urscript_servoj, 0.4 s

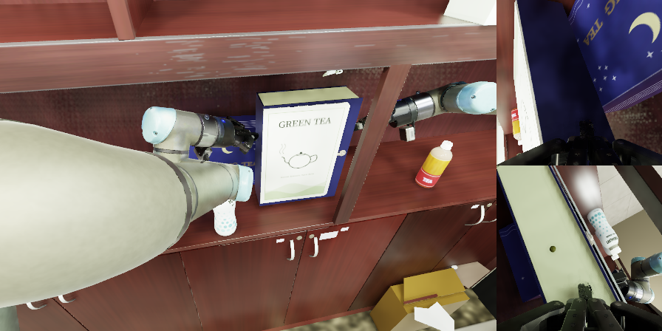R joints 73 -67 91 -87 -21 -90, 652 -197 273, 11 94 -32, -87 25 44, 0. L joints 67 -64 103 -186 -123 39, 668 105 269, 44 -77 -46, 89 34 29, 1. Camera 49 247 688, 75 -15 -64, -19 -98 1
servoj([1.2774, -1.1760, 1.5949, -1.5265, -0.3735, -1.5784]) # right
rq_move(255) # right
servoj([1.1727, -1.1234, 1.8008, -3.2484, -2.1473, 0.6769]) # left
rq_move(253) # left

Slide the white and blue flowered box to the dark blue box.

servoj([1.4390, -1.0813, 1.4619, -1.5331, -0.3673, -1.5326]) # right
servoj([1.3019, -1.1721, 1.8755, -3.2817, -2.1741, 0.6852]) # left
rq_move(254) # left
